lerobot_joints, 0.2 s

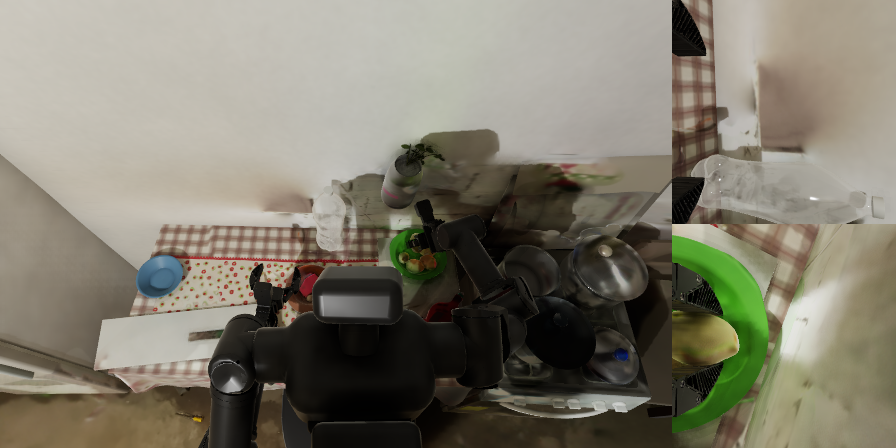R joints -28 -36 30 -86 -51 66 -11, 501 -264 69, 38 11 -92, 30 -95 1, 45. L joints 38 10 0 -116 7 -1 -3, 375 220 178, 95 -14 -27, -14 -99 1, 105. Camera -155 39 1399, 49 -1 -87, -2 -100 -1
{"right_j1.pos": -27.7, "right_j2.pos": -35.7, "right_j3.pos": 30.3, "right_j4.pos": -86.3, "right_j5.pos": -50.9, "right_j6.pos": 66.4, "right_j7.pos": -11.0, "right_grip.pos": 43, "left_j1.pos": 37.8, "left_j2.pos": 10.3, "left_j3.pos": -0.2, "left_j4.pos": -116.5, "left_j5.pos": 7.0, "left_j6.pos": -1.1, "left_j7.pos": -3.1, "left_grip.pos": 100}

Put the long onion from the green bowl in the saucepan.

{"right_j1.pos": -22.3, "right_j2.pos": -39.2, "right_j3.pos": 23.2, "right_j4.pos": -93.4, "right_j5.pos": -55.7, "right_j6.pos": 67.9, "right_j7.pos": -15.4, "right_grip.pos": 0, "left_j1.pos": 37.8, "left_j2.pos": 10.3, "left_j3.pos": -0.2, "left_j4.pos": -116.5, "left_j5.pos": 7.0, "left_j6.pos": -1.1, "left_j7.pos": -3.1, "left_grip.pos": 100}
